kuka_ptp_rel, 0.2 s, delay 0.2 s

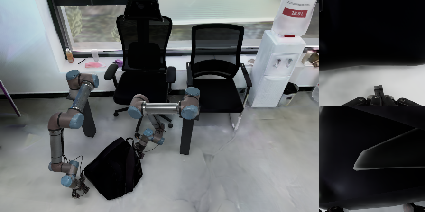R joints -179 11 104 -228 -70 -218, -236 -70 100, -35 35 -87, 71 70 -1, 87. L joints -84 6 55 -134 -75 -321, -605 240 60, 31 -22 -93, -58 -82 0, 0. Camera -1384 -542 1920, 71 15 -69, 22 -98 1

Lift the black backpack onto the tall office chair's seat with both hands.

R: PTP_REL {A1 0.00, A2 -0.08, A3 0.07, A4 0.03, A5 0.00, A6 0.00}
R: GRIP(87.6)
L: PTP_REL {A1 0.00, A2 0.00, A3 0.00, A4 0.05, A5 0.00, A6 0.00}
